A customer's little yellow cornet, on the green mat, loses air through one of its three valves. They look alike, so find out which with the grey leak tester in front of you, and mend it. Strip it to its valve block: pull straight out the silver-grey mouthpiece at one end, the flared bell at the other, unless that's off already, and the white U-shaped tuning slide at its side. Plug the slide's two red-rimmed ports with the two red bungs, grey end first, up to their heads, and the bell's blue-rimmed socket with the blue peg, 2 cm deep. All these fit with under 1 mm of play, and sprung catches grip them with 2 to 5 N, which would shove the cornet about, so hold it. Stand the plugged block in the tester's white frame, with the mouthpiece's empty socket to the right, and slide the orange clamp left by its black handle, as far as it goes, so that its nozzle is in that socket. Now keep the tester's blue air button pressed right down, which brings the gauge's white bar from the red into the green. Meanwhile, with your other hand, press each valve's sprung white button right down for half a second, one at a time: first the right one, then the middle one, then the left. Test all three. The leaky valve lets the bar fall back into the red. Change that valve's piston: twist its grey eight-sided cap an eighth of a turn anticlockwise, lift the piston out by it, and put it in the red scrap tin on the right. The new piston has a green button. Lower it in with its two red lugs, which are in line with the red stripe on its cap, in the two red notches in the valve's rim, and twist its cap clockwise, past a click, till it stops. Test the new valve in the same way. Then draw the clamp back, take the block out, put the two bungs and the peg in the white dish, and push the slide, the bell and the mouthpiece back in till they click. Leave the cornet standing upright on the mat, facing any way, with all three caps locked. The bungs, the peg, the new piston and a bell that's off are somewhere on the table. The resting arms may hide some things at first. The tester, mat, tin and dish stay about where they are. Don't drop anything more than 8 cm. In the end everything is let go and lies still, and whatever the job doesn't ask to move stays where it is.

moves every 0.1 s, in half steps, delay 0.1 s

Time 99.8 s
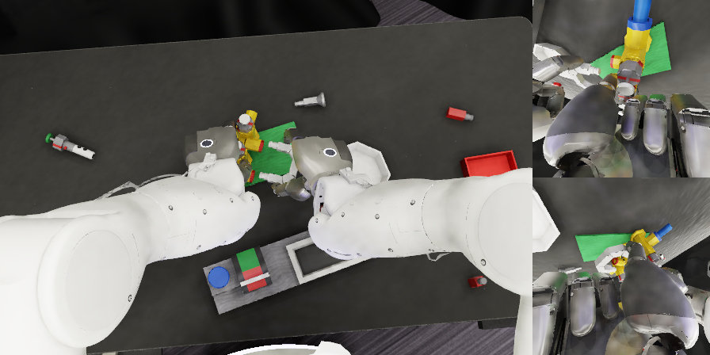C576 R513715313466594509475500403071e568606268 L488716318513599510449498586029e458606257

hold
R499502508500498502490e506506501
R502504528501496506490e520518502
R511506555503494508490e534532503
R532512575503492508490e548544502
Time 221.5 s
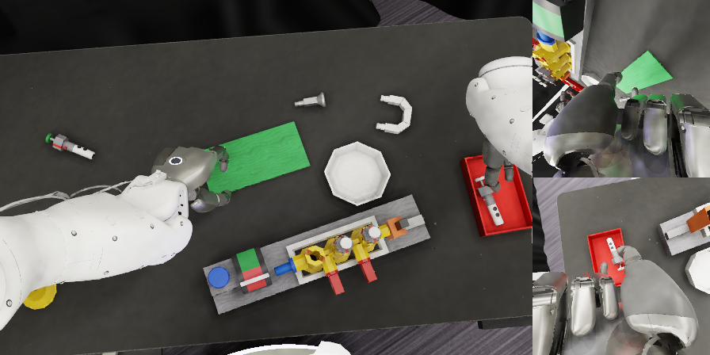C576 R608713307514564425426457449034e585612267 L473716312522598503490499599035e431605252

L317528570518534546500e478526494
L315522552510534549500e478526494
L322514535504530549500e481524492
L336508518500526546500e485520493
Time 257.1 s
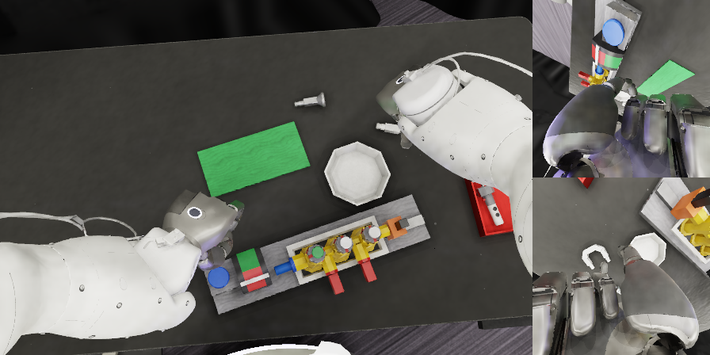C576 R555708329532594491534479408035e573596265 L488702282515599498509500600000e441585249

R363470436500408520500e471462487
R377470413496406518500e473464486
R399472395493406515500e473466486
R424476383489410511500e475468484
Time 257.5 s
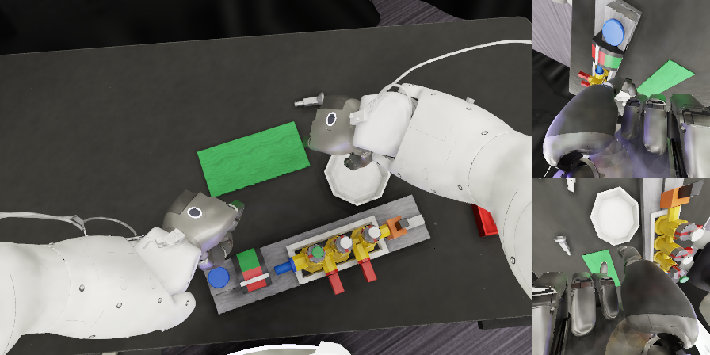C576 R528702310518598507589487456035e567588262 L488702282515599498509500600000e441585249

R450478381489414507500e477470484
R472480387488422505500e479474484
R491482397488430503500e481478486
R504484412490440501500e483480486
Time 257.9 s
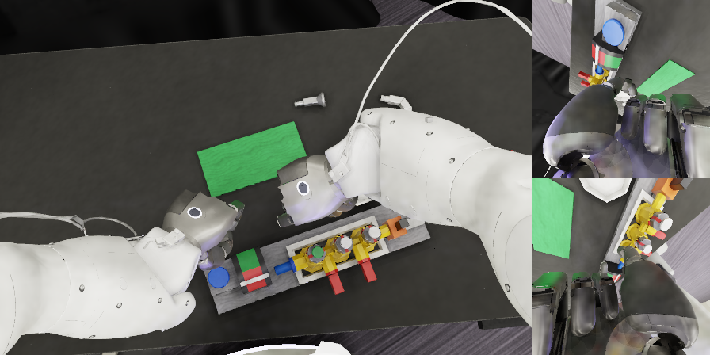C576 R521698287510599506599489510035e563583260 L488702282515599498509500600000e441585249

R508488432490452499500e487484489
R510492453492466499500e491490493
R508494473496482500500e494492495
R503498490500494500500e498496498
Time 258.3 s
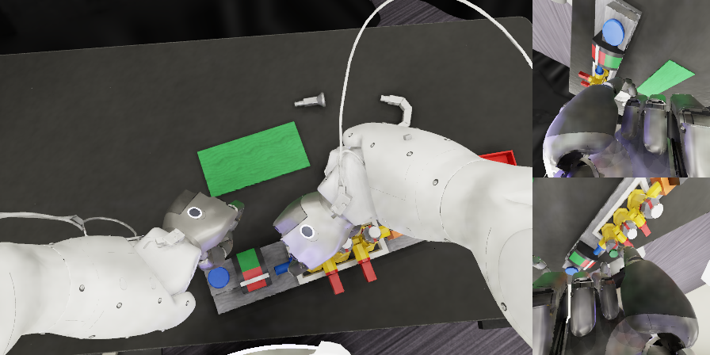C576 R523695273509600503590491543035e560580258 L488702282515599498509500600000e441585249

hold
hold
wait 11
R502520504500498500500e499516510
R507558509500494500500e496548528
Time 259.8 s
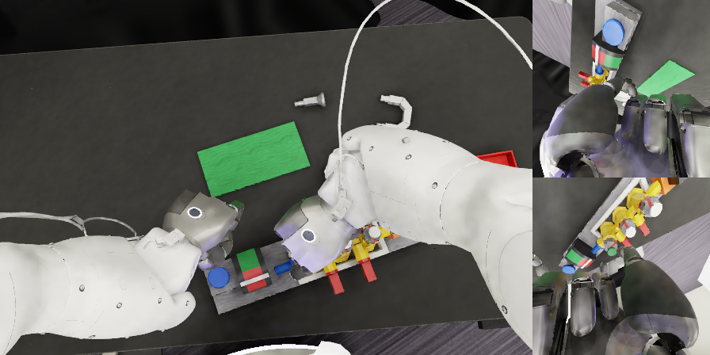C576 R524697273509600504589491544035e560581258 L488702282515599498509500600000e441585249

R508564505e495552530
R504530500e499524514
R502506500
hold
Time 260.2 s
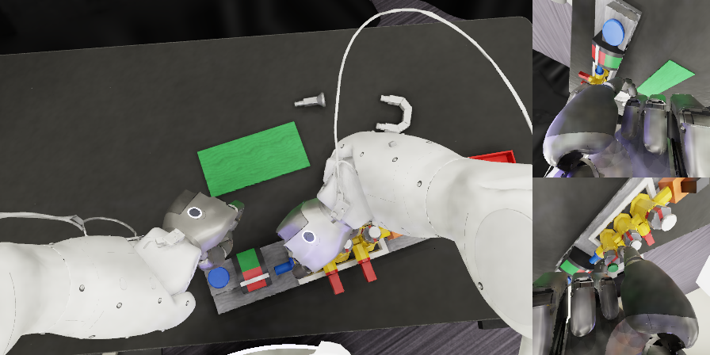C576 R524705274508600504589491546035e559587262 L488702282515599498509500600000e441585249

hold
hold
R500500500500498500464
R500500500500498500464
R500500500500500500478
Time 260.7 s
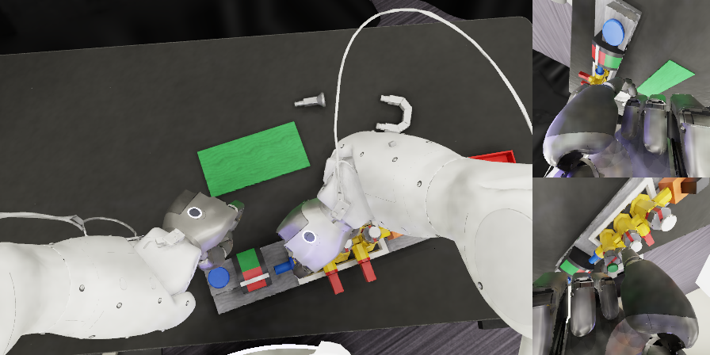C576 R525705274508600504588491546025e559587262 L488702282515599498509500600000e441585249

R500500500500500500478
R500500500500500500478
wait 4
R500498500500516500490
R500498500500530500490
R500498500500534500490e550500502
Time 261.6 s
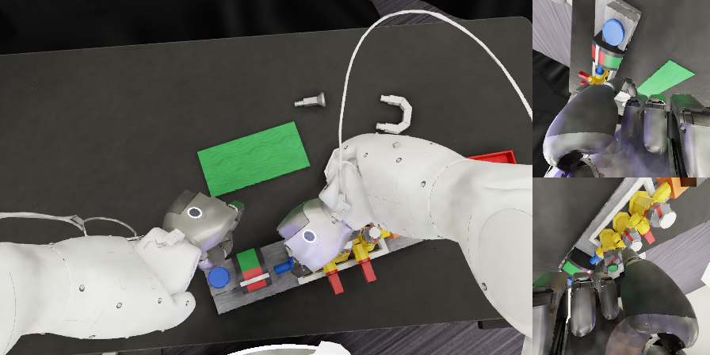C576 R525705274509600503593491536025e562587262 L488702282515599498509500600000e441585249

R500498500500534500490e562504503
R500498500500534500490
R500500500500536500490
R500500502500536500490
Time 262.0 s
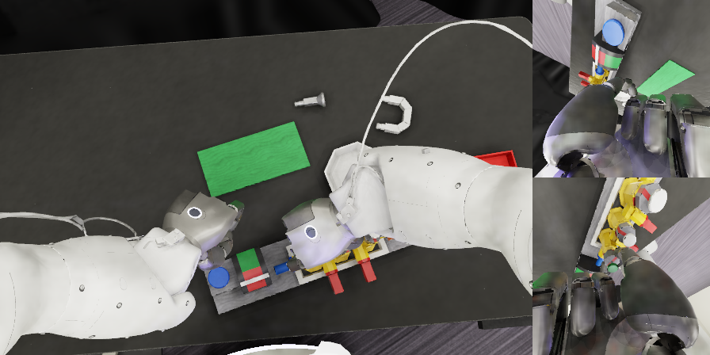C576 R524705274510600500599490509025e570586262 L488702282515599498509500600000e441585249

R500498502500534500490
R500498500500534502490e526498496
R500500500500534502490e526498496
R500500502500534500490
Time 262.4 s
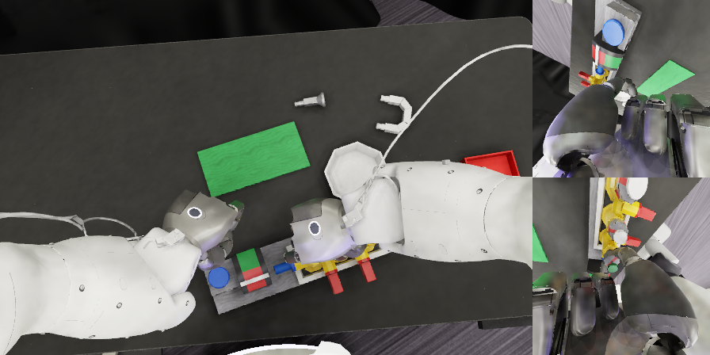C576 R525705274509600498599491486025e574585261 L488702282515599498509500600000e441585249

R500498500500534500490
R500498500500534500490
R500498502500534500490
R500500500500520500490
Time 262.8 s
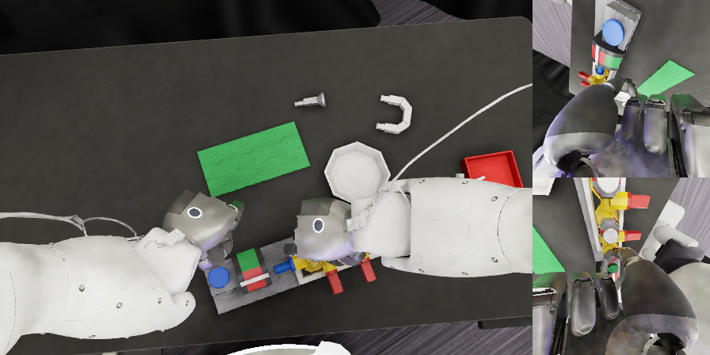C576 R525705274508600495590490457025e576584260 L488702282515599498509500600000e441585249

R498500500
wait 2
R500500502
R500502502
R498504500
